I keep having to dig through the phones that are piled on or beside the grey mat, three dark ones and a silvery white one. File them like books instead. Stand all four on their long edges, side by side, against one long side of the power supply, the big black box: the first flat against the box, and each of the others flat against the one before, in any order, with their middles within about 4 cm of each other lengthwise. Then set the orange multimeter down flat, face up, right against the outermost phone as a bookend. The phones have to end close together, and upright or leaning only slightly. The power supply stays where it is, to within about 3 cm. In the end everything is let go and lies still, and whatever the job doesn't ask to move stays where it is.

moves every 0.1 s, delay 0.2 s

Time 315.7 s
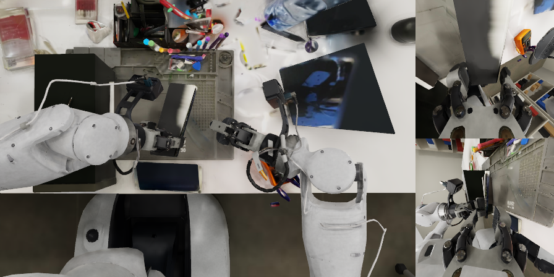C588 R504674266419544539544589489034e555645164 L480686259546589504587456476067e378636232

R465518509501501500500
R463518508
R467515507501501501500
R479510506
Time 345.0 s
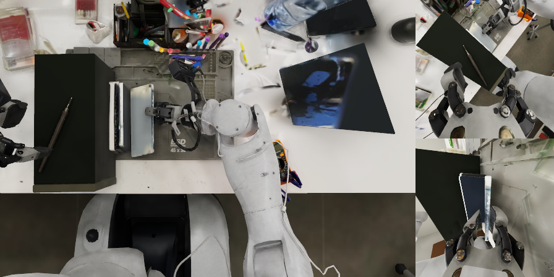C588 R462706278415550516551586502020e535657194 L424652262558579519560473425085e324607206

R481488498
R481491498
R485496498
R488498499
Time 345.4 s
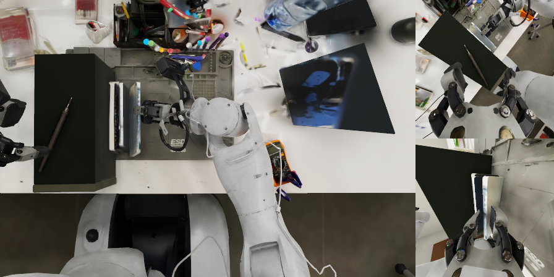C588 R456701277415549516550586503020e533658194 L424652262558579519561474425085e324607206

R492499500
R494499500
R500498500
R505497500
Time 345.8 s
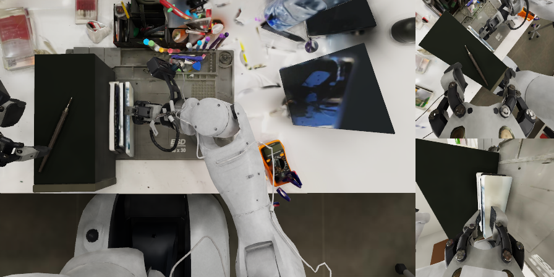C588 R452700277414549516550586503020e532658195 L424652262558579519561474425085e324607206

R520491500501500497500
R533485500502500495500
R550480497506499489540
R562479492509499484540
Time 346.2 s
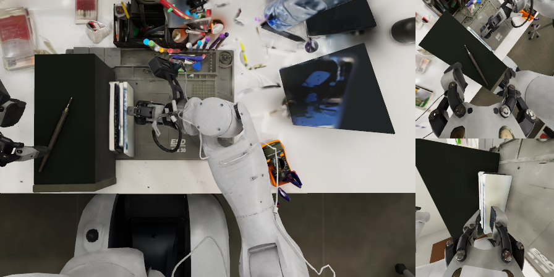C588 R454698277415550515551586503020e533658194 L424652262558579519561474425085e324607206

R570483486511498481540
R572487480511497479540
R573492476511497478540
R573494475512497479538
